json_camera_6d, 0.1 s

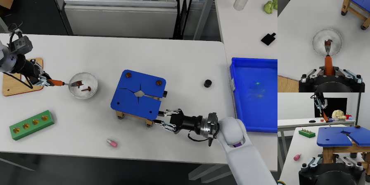R 45 91 862, -93 -13 34, 28 -86 44, 24. L -328 -37 851, 26 31 92, 43 82 -39, 21. Camera 896, 0 -45 -89
{"right": {"position": [0.045, 0.091, 0.862], "rotation": [-0.231, -0.500, -0.835, 0.277, -0.856, 0.436], "gripper": 0.024}, "left": {"position": [-0.328, -0.037, 0.851], "rotation": [0.867, -0.492, -0.080, 0.427, 0.815, -0.392], "gripper": 0.021}}

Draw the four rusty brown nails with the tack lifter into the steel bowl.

{"right": {"position": [0.043, 0.094, 0.862], "rotation": [-0.233, -0.501, -0.833, 0.273, -0.856, 0.439], "gripper": 0.000}, "left": {"position": [-0.314, -0.050, 0.849], "rotation": [0.909, -0.414, 0.056, 0.400, 0.825, -0.398], "gripper": 0.000}}
